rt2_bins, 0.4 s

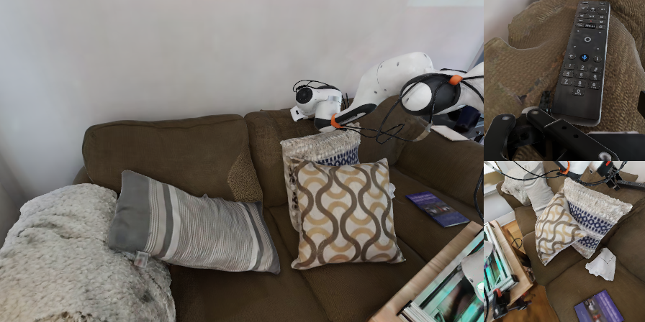R 849 -223 372, 36 -73 -58, -91 -40 -5, 88. Camera 77 734 871, 69 -45 -57, -52 -85 5

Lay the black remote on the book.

0 128 128 128 128 128 128 0
